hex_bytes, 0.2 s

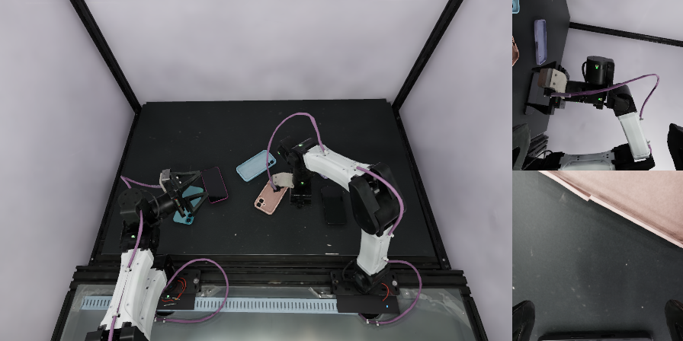R 123 881 432, 2 100 -4, 7 4 100, 93. L -181 707 379, 83 4 56, -5 -99 15, 93. Camera 940, -3 86 52, 100 3 0

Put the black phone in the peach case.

7668207E680D7F19D8000800800800800800800000
